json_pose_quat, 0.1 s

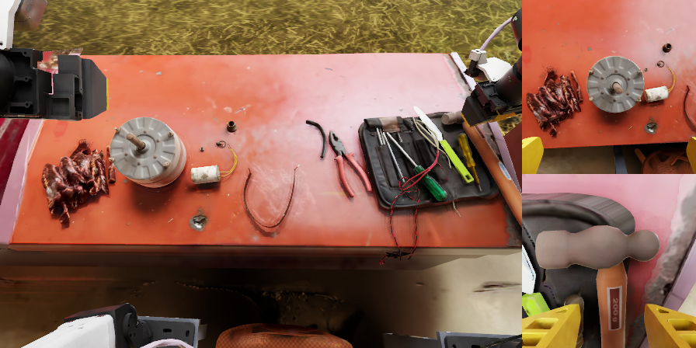R 444 -346 65, -1 0 -100, 27 -96 -1, 41. L 274 348 323, 49 -2 -87, -1 -100 2, 94. Camera 45 86 613, 42 4 -91, 5 -100 -2
{"right": {"position": [0.444, -0.346, 0.065], "rotation": [0.003, -0.991, -0.136, 0.007], "gripper": 0.041}, "left": {"position": [0.274, 0.348, 0.323], "rotation": [0.010, 0.967, -0.001, 0.256], "gripper": 0.094}}

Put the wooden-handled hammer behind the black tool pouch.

{"right": {"position": [0.444, -0.345, 0.038], "rotation": [0.003, -0.991, -0.134, 0.004], "gripper": 0.040}}
